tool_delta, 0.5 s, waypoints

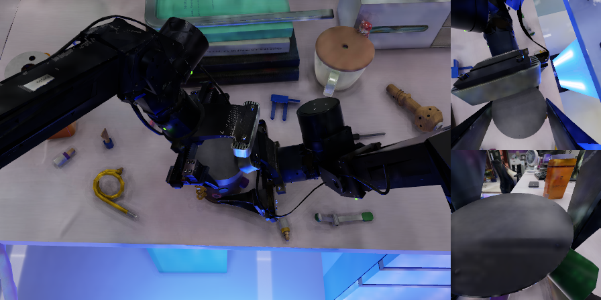R -8 657 304, -94 33 -4, -4 0 100, 72. L -13 587 304, 48 87 -12, -24 0 -97, 74. Camera 682, -1 88 48, 100 1 0

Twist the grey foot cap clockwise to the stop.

R500499500501500500459 L500499500500499499513
